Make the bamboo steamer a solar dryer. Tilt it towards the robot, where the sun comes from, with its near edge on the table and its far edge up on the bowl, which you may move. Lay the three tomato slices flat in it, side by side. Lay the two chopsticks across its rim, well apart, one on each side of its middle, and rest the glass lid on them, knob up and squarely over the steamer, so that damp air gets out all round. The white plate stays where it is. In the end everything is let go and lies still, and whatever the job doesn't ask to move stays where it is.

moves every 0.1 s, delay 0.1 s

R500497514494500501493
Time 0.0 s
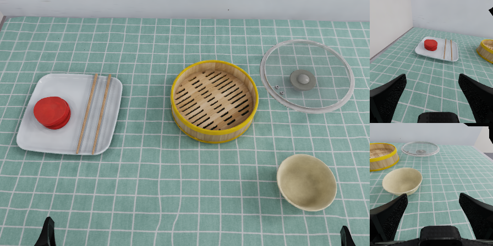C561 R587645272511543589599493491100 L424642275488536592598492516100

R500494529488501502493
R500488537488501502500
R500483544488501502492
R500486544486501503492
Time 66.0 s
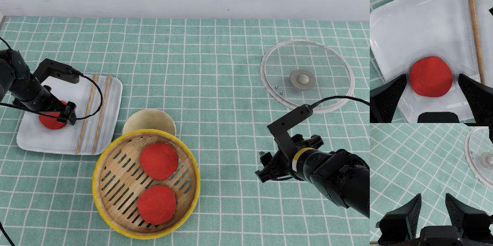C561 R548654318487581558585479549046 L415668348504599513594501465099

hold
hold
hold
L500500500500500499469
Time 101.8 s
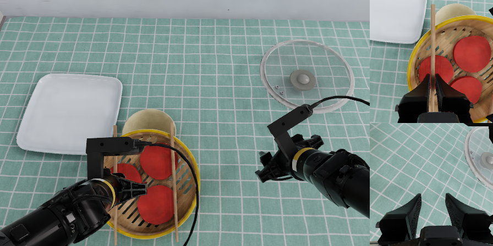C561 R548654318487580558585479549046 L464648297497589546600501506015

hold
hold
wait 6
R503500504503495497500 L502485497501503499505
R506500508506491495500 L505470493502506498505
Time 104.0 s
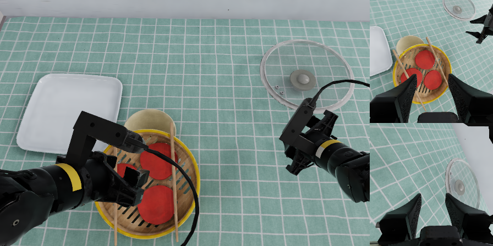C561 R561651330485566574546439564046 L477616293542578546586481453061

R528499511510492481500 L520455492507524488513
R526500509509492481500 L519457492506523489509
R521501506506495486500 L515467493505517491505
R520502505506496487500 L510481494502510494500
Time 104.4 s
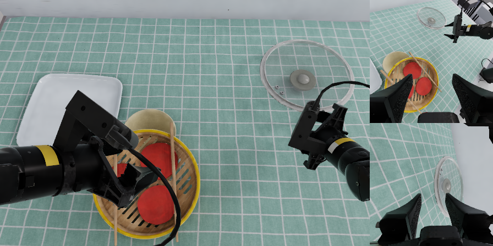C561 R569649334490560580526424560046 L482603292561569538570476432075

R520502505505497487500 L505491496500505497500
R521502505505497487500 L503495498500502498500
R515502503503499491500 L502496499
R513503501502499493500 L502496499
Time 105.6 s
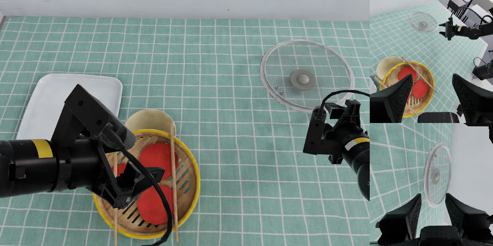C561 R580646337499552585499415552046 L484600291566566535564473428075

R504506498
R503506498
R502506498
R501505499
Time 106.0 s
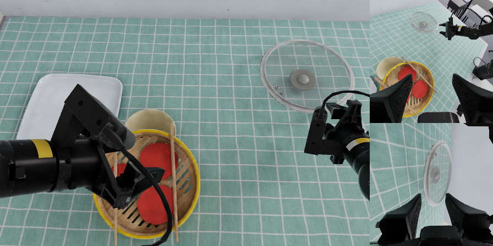C561 R580647337499552585499415552046 L484600291566566535564473428075

R501503499
hold
hold
hold
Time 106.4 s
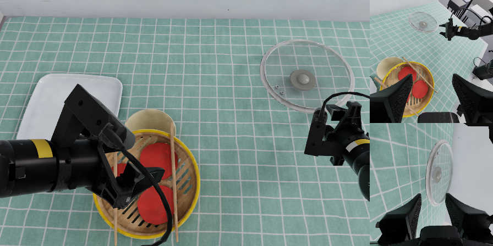C561 R581648336499553585499415553046 L484600291566566535564473428075

hold
R499510512
R499519523501500500500
R498519527
R498515529
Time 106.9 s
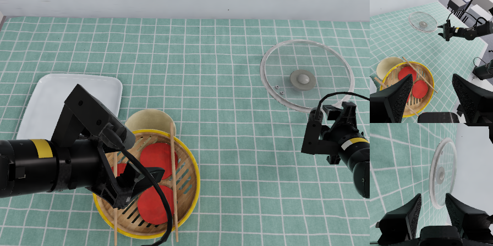C561 R581653339500554584499416554046 L484600291566566535564473428075

R497511527
R497509525
R497504517
R497502514
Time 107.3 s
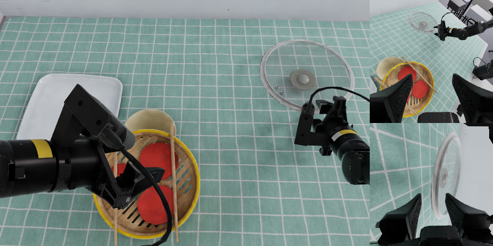C561 R581658347500553585499415553046 L484600291566566535564473428075

R497501514
R497502514
R497501513
R497500512
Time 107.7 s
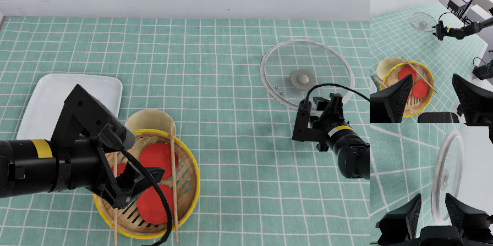C561 R581661350500553585499415553046 L484600290566566535564474428075

R497500512
R497500511
R497500510
R497498507
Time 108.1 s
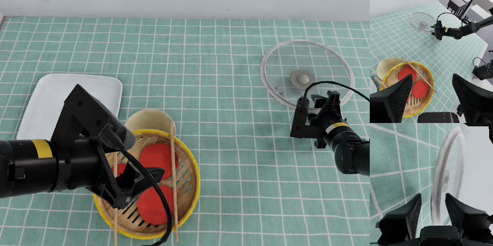C561 R581662353500553585499415553046 L484600290566566535564473428075

R497497505
R497496504
R497496504
R497496504
R497496503
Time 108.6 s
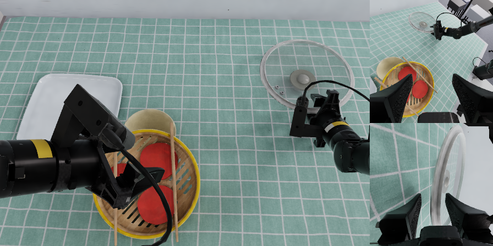C561 R581662354500553585499415553046 L484600290566566535564473428075

R498497502
R499499501
hold
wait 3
R500500500500500500460
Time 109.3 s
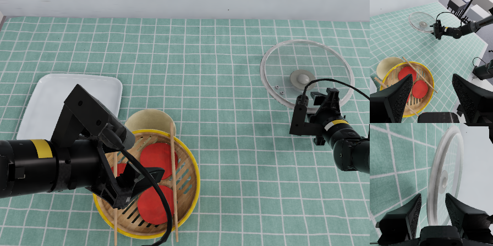C561 R581661355500552585499415552046 L484600290566566535564473428075

R500500500500500500460
R500500500500500500468
R500500500500500500488
R500505497499500499491
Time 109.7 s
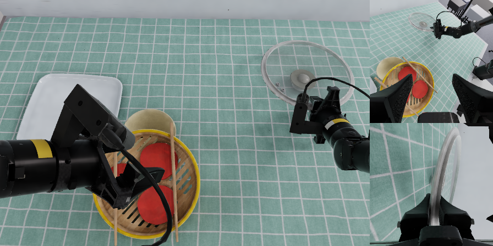C561 R581660355500551586499414551011 L484600290566566535564473428075

R500505498499500500491
R500505498499500499491
R500493498503500500491
R500481498507500500491
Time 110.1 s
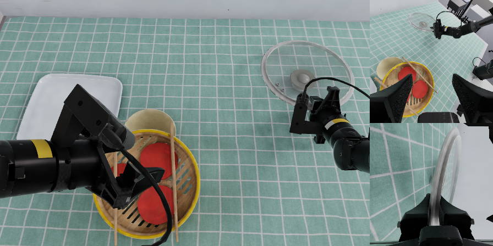C561 R581660355500551586499414551011 L484600290566566535564473428075

R500470498511500500491
R500459499514500501491
R500461503514500501491
R500464507513500501491
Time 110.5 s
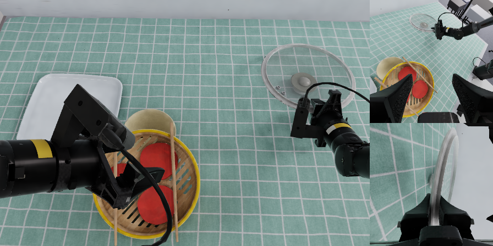C561 R581659353500549587499413549010 L484600290566566535564473428075

R499469508511500501491
R499471508510500501491
R499471508510500501491
R499471508510500501491
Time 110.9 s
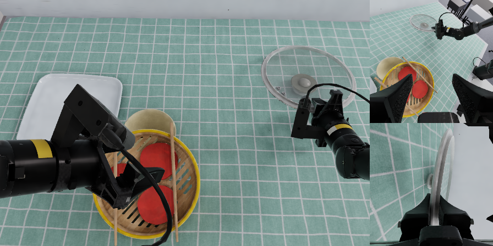C561 R581658352500547588499412547010 L484600290566566535564473428075

R499471509510500501491
R499473510509500500491
R499477509508500500491
R500484507506500500491
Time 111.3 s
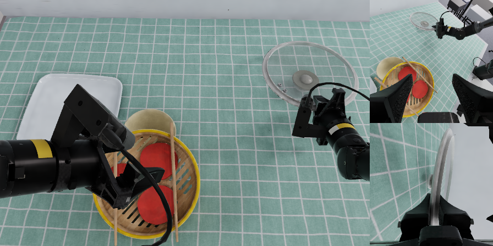C561 R580654353500543590499410543010 L484600290566566535564473428075

R500492505503500500491
R500497503
hold
hold
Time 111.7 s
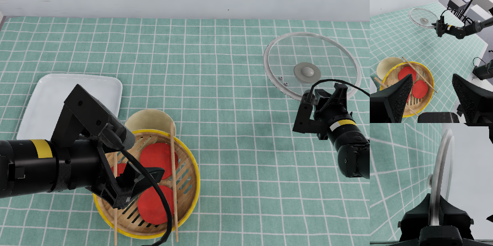C561 R580651354499539592499408539010 L484600290566566535564473428075

R501502500
R501502499
hold
R501502499
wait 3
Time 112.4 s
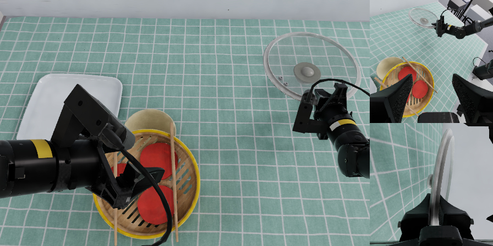C561 R580651354499540592499408540010 L484600290566566535564473428075

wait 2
R492497491499499508491
R484494483498498515491
R478489476498498522491
R474487473497497524491
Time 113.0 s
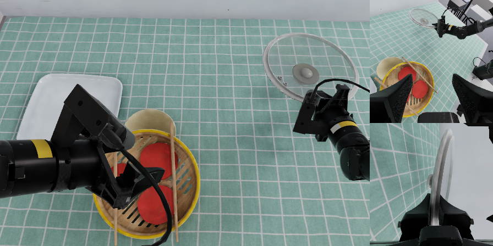C561 R578649352496540592508409540010 L484600290566566535564473428075

R473486473497497524491
R473484473498497525491
R473483474498498525491
R473482474498498525491
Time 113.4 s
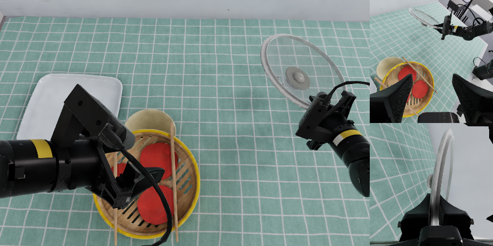C561 R571644344484539591531414542010 L484600290566566535564473428075

R473479476499498525491
R474477476500498525491
R474476477500497525491
R474476476500497525491
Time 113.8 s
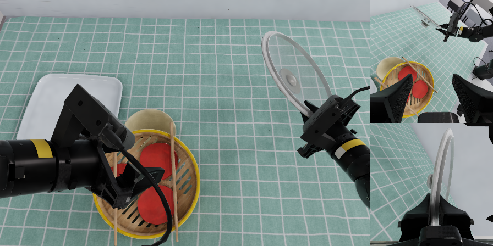C561 R565638337476535591550424542010 L484600290566566535564473428075

R474477477499496525491
R474477476499496525491
R475477477498496525491
R475477476498496524491
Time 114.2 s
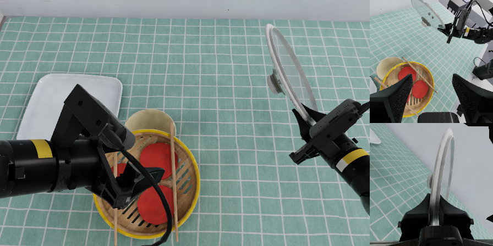C561 R556629330465525590570443543010 L484600290566566535564473428075

R476478477498495524491
R476479476498494524491
R476479476497493524491
R477479476497493524491
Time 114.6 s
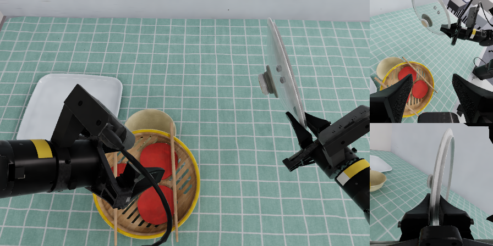C561 R550622324458518589580462546010 L484600290566566535564473428075

R477480476496493524491
R477481476496493523491
R478482476495492523491
R479483476494492522491
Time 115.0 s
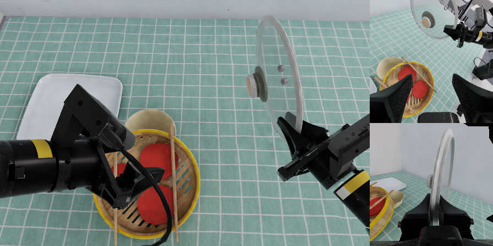C561 R542615316448507585584488552010 L484600290566566535564473428075

R480484476493491522491
R480485476493491522491
R479487476492490521491
R479489477491490521491
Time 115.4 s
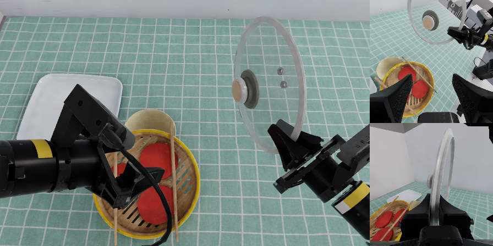C561 R536610309441500580580513559010 L484600290566566535564473428075

R481490478490490520491
R481492478489490520491
R482493478488490519491
R482495478487490518491
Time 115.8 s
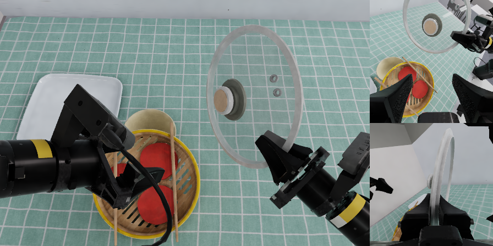C561 R530607303434495575569534564010 L484600290566566535564473428075

R482497479486490517491
R482500480485490517491
R482503481484490516491
R482505481484490515491
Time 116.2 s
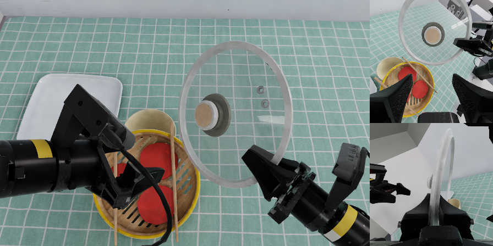C561 R523606296427492568554555564010 L484600290566566535564473428075

R482509483483490512491
R483512485484491509491
R486514489486493507491
R488514491488494505491
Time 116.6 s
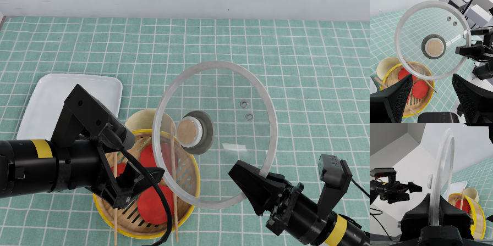C561 R517606289421491561536574557010 L484600290566566535564473428075

R491512493490496504491
R492511495492497503491
R493510495493497502491
R493511496493497501491
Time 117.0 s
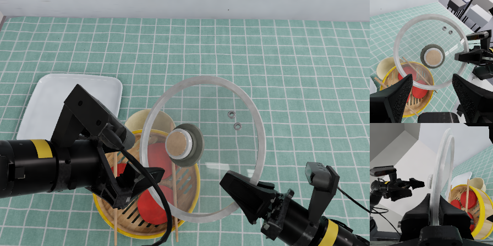C561 R513609286418493557529581551010 L484600290566566535564473428075

R494511495493497502491
R493511495493498501491
R495509497495498500491
R497507499
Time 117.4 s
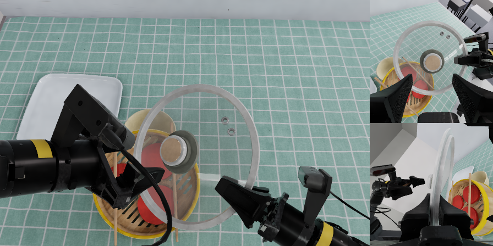C561 R512610285417495555526584547010 L484600290566566535564473428075

R499507501
R499507501
R499507501
R499507501
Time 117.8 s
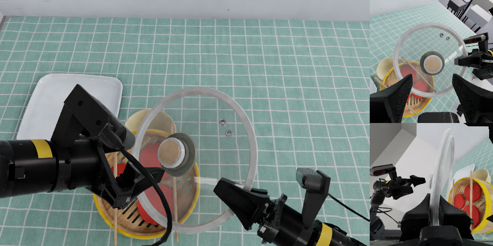C561 R511610284416495555525585546010 L484600290566566535564473428075

R499506501
R500505501
R500503500
hold
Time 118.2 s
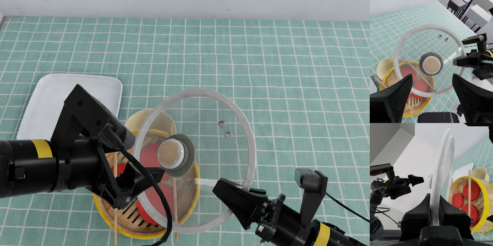C561 R511612284416497555526586545010 L484600290566566535564473428075

hold
hold
hold
L509509505500500501500
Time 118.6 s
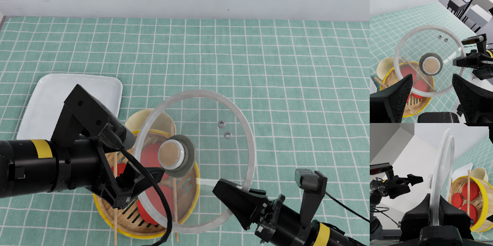C561 R511612284416497555526585545010 L484600290566566535564473428075

L516516509499500502500
L519521513
L516523514499498503500
L510518511500498503500
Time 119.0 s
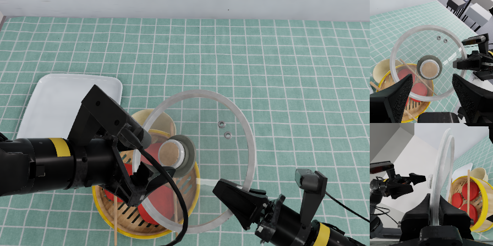C561 R511612284416497555526585545010 L488603292566567534564474427075

L509516509
L508515508
L508515508
L507515508
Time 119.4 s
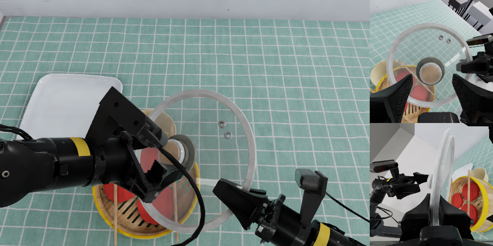C561 R511612284416497555526585545010 L491606294565567535564475428075

L507514507
L507513507
L507513506
L505512506
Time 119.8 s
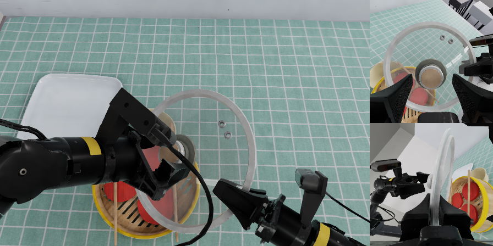C561 R511612284416497555526585545010 L493608295565567535565475428075

L503510505499499501460
L502508504499499501460
L501507503499499501460
L502506501499499501460
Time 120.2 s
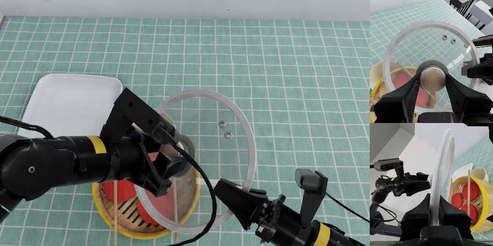C561 R511612284416497555526585545010 L494610296565568535565476428048

L502506501499499501460
L502506501499499501460
L502506502
L502505502
